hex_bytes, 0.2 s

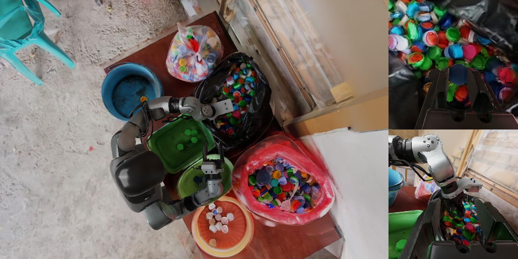R 72 1224 34, -5 -7 100, 96 -29 2, 46. L 130 1334 177, 62 76 16, 25 0 -97, 23. Camera 1454, 0 100 7, 100 0 0

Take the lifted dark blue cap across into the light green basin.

80080080080080080071080D8077CF7747F27D2FFF
